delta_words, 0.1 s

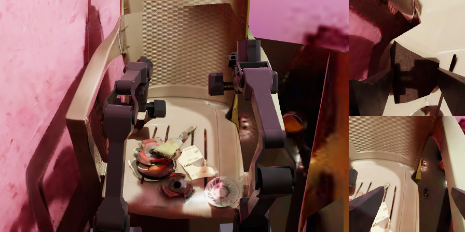R 183 800 992, -2 66 75, 100 -1 4, 86. L -131 1039 1096, -13 98 16, 99 12 7, 52. Camera 1084, 0 68 73, 100 0 0

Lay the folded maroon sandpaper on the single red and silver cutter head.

L up 2 away 1 tipaway 1 close 6
